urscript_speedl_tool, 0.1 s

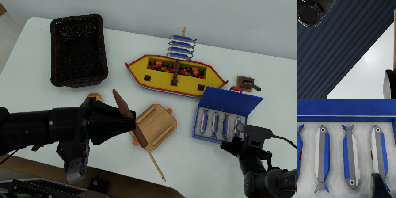R 299 748 155, 16 77 62, 97 -1 -24, 29. L -35 387 110, 100 5 7, -9 61 79, 14. Camera 823, 0 93 37, 100 0 0

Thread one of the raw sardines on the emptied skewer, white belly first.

speedl(in_tool([0.000, 0.000, 0.000, 0.00, 0.00, 0.00]), a=5) # right
rq_move(178) # right
speedl(in_tool([-0.010, -0.010, 0.016, 0.14, 0.07, 0.31]), a=5) # left
rq_move(255) # left
